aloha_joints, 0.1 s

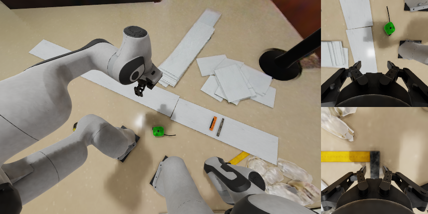R joints -44 1 -14 -171 -28 172 42, 179 -447 30, -5 -5 -100, -89 46 2, 55. L joints -1 -40 -1 -155 0 111 44, 316 192 288, -6 1 -100, -100 1 6, 85. Camera 113 -41 830, 28 18 -94, 54 -84 0
[-0.011, -0.693, -0.017, -2.701, -0.003, 1.944, 0.770, 1.00, -0.772, 0.011, -0.244, -2.991, -0.490, 3.002, 0.732, 0.65]

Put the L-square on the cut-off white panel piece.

[-0.011, -0.693, -0.017, -2.701, -0.003, 1.944, 0.770, 1.00, -0.774, 0.066, -0.287, -2.986, -0.619, 3.071, 0.813, 0.65]
